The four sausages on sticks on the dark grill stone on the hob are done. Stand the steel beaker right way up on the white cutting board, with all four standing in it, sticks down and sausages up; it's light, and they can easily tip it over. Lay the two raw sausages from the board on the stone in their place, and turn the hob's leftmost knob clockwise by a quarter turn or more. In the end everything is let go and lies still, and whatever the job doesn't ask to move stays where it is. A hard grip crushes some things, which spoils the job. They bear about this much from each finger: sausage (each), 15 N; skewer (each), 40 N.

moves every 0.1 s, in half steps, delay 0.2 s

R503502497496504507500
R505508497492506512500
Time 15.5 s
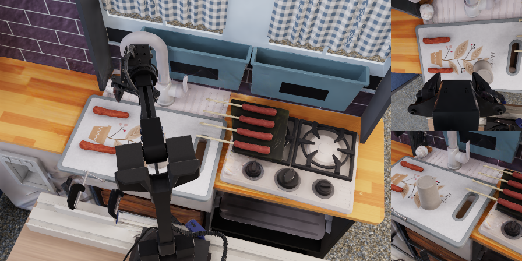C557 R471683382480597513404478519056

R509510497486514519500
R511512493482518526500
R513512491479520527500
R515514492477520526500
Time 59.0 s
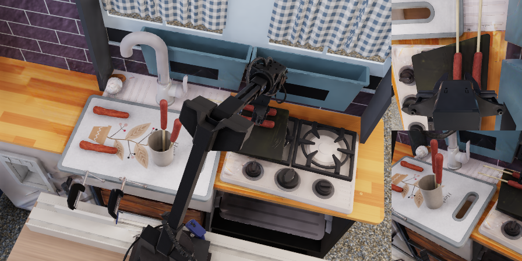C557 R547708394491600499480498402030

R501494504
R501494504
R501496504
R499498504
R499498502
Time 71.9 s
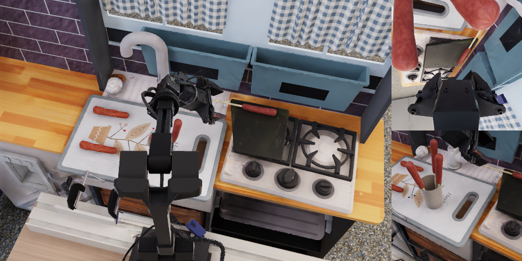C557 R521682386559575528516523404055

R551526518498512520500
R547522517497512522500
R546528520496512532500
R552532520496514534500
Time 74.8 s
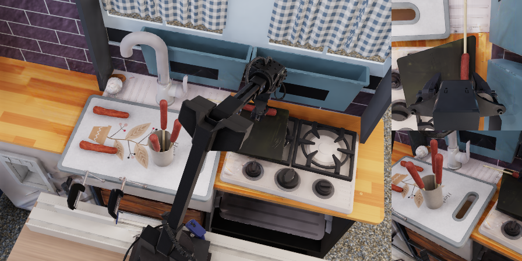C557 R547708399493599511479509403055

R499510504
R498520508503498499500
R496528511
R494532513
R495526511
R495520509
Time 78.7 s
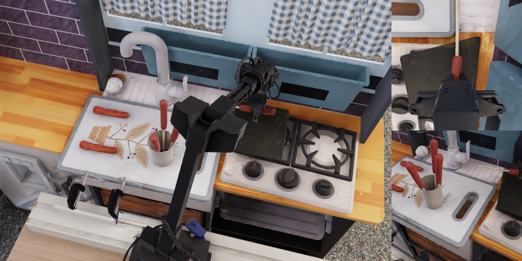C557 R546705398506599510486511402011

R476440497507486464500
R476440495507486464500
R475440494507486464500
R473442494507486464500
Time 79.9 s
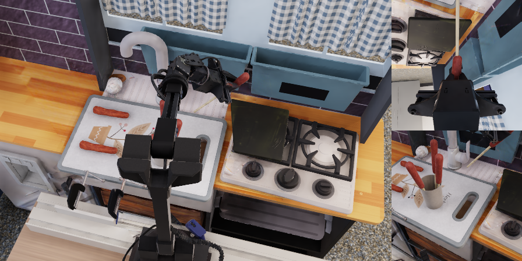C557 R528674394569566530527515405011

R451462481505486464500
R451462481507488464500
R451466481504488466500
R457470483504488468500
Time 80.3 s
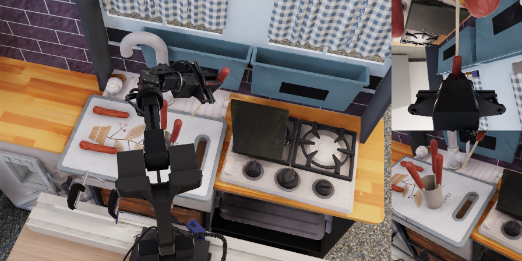C557 R518667391580546538539507408011

R471478487505492478500
R476480489505494483500
R479478487506496481500
R481482488505496483500
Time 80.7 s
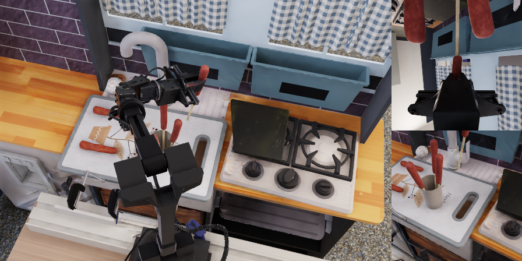C557 R509663389584530545547500412011

R484484491504496487500
R488484492504498489500
R495486494504502493500
R495486494504500493500
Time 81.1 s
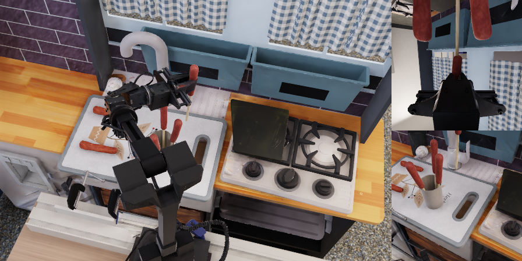C557 R504661387585521548550496414011

R494486492505500489500
R490484491505498489500
R492488493502500492500
R497490495504502495500
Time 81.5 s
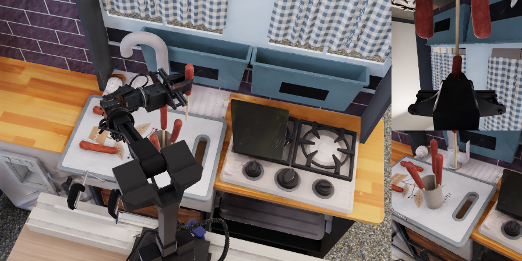C557 R502660386585516550551494414011

R501490498
R503490499
R505490497
R505490497
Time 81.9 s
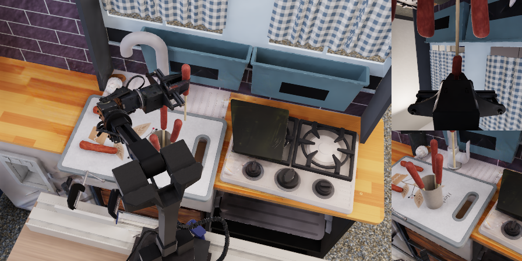C557 R501659386585515551552494415011

R503490497
R503494499
R503496499
hold
hold
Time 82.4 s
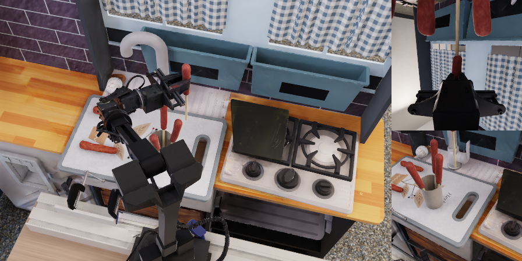C557 R501659385585513550551493414011

hold
R488502492
R476506484499500497500
R453514475497498497500
R439522468495498494500
R435534472494496494500
R438544477492496491500
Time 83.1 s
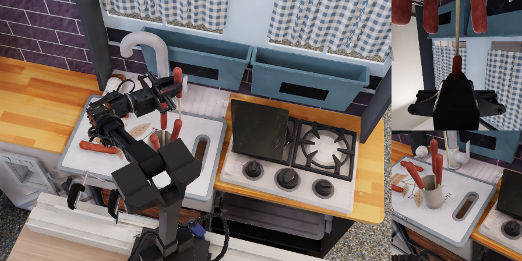C557 R498658382586510549550495414011

R448552484493498489500
R455560490493496489500
R466566496493498489500
R475564501493500489500
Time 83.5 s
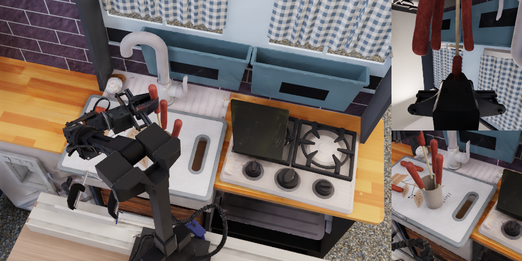C557 R485666378586507550551491414011

R485542500494500492500
R489536501495500494500
R491538501497500495500
R489538501497500495500
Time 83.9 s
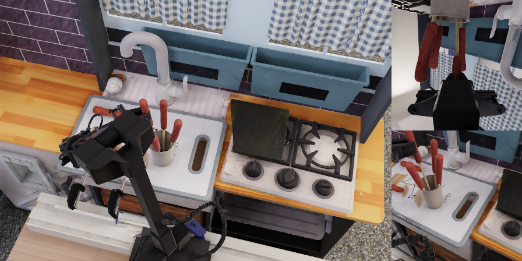C557 R480676378586503551551485415011

R494524500
R496520501
R496522501
R496522501
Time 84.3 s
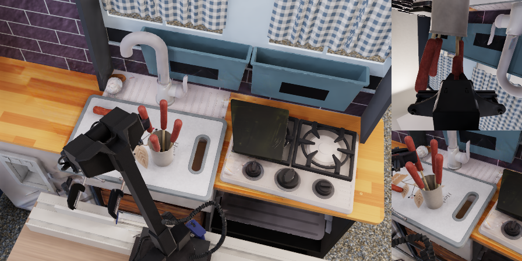C557 R480682378586501551551483415011

R494520500
R493518502
R495516503
R496516501
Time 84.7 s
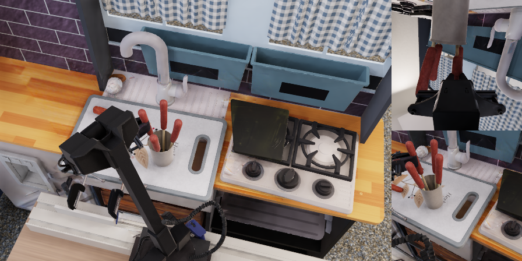C557 R479685378586500551550483415011

R496514501497500501519
R496512501497500501519
R496508501499500504512
R496506501
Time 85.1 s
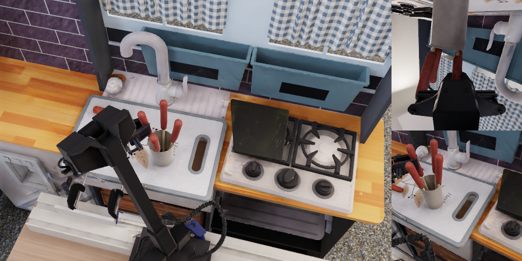C557 R479686378586500551550482415023

R496506501
R496506501
R496506501
R497506501
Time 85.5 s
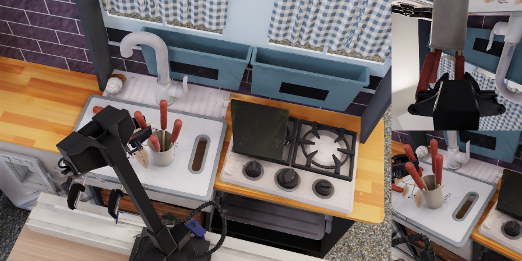C557 R479686378586500551550483415030

R499504502
hold
hold
hold
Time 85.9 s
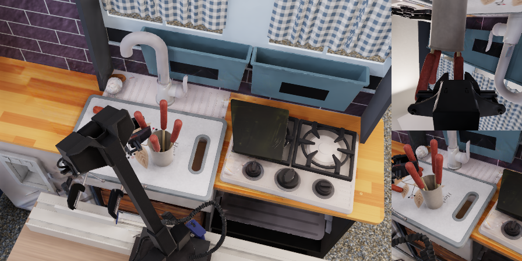C557 R479687378586501551550483415030

R491502495
R480502490
R473502492498502506500
R471506493498504512500
R472510496499510523500
R474512496497514530500
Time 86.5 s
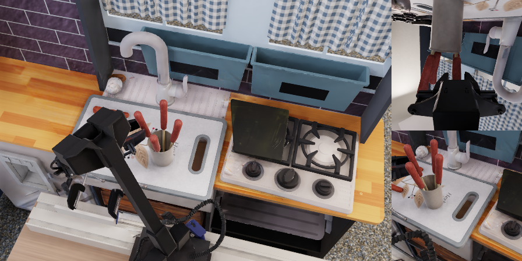C557 R475688377587506549549485414030

R473514500496514534500
R472514502496514534500
R474514502496514532500
R476516503496514532500
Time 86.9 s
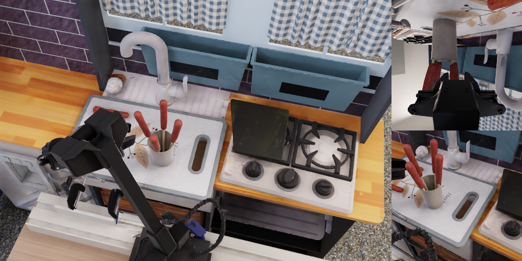C557 R472692376589522541543492410030

R479516506496514534500
R481514509498516535500
R481514509498516535500
R484514510496518534500
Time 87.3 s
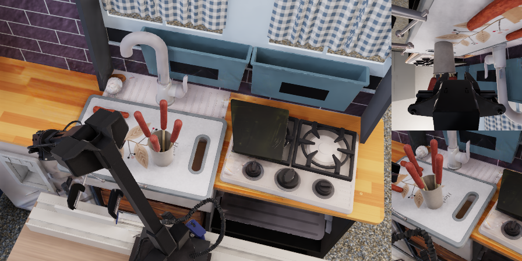C557 R466697376582548531535499406030

R486514510496518534500
R486516512498518535500
R488516513498518535500
R487516515498518535500
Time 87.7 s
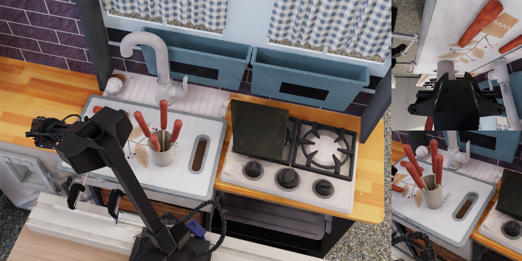C557 R462702376570568520524503403030

R487514515498518535500
R488514513496518534500
R490514514496518534500
R491512516496518532500
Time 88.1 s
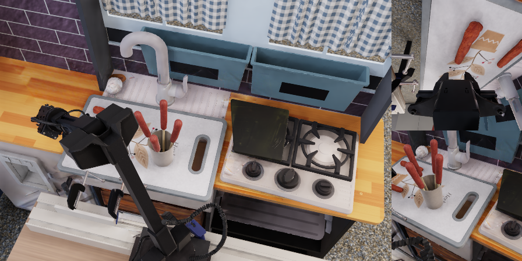C557 R458708377552585510511505401030

R493510515496518532500
R494508513498516533500
R503502509499510518500
R506504506496512520500
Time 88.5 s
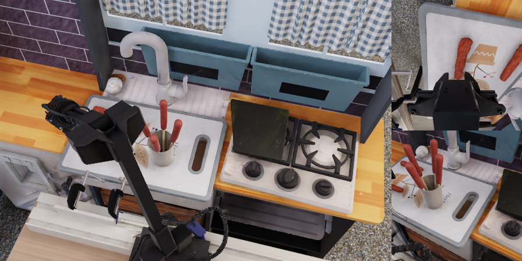C557 R454712378530595502499503400030

R500508506495516530500
R506502508499510518500
R511504504498510514500
R504506501495512524500
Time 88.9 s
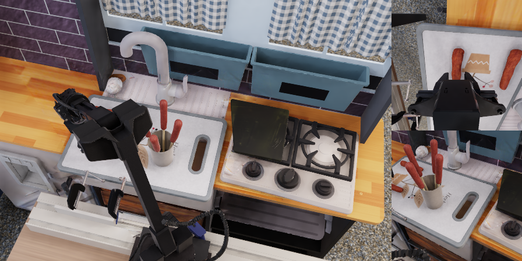C557 R452714380512599500490501400030

R508506502497508516500
R511508504498506506500
R508504500
R511502499
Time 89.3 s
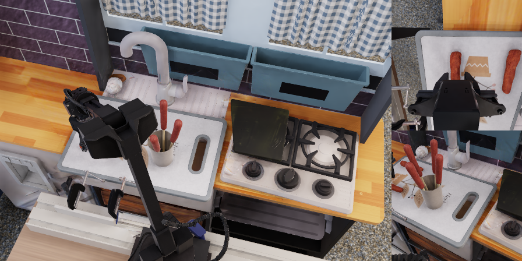C557 R451715381499600498485498401030

R511502499
R511502499
R511502499
R511502499
R507502498
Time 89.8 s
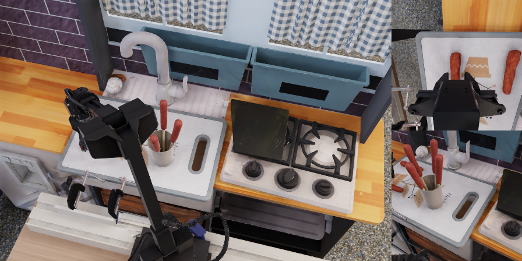C557 R451715381498600498484498401030

R505502497
hold
hold
hold
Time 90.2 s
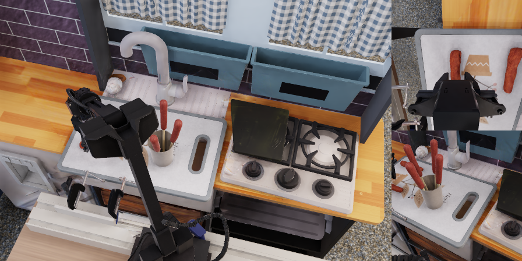C557 R452716381499600497484497401030

hold
R497510497
R495522494
R494530492
R491532489496500499500
R495530490
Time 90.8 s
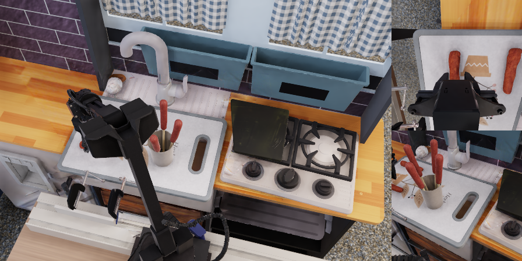C557 R452717381497600499484499401030

R495524494
R497514495498500499495
R497508495498500499495
R497504497500500500494
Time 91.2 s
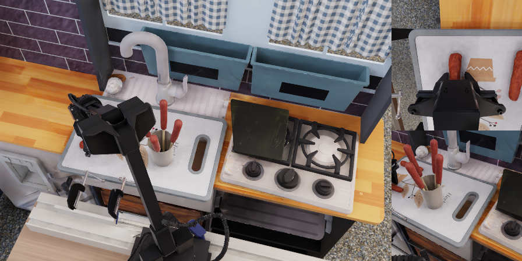C557 R452721381498600498484497401029

R497504497500500500494
R497504495499500497494
R497502497499500497494
R499502497500500500494
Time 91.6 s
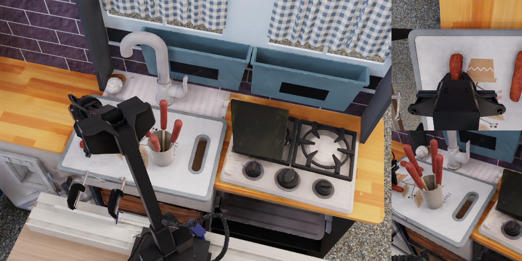C557 R452722381498600498484498401021

R499502497500500500495
R499502497500498500495
R498490499500498500507
R497482501
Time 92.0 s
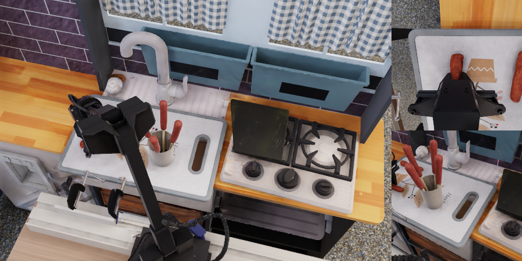C557 R452722380498600498484497401019

R497466503
R494452505504500501500
R494456505
R494460506
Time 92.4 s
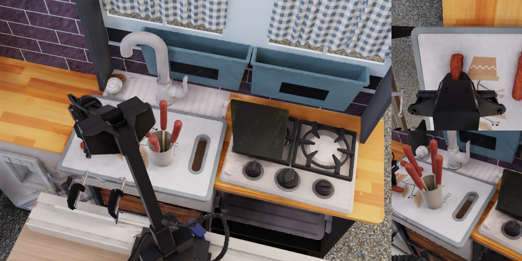C557 R452720379499600496484496401019

R494476505
R496486507
R496490505
R497490503
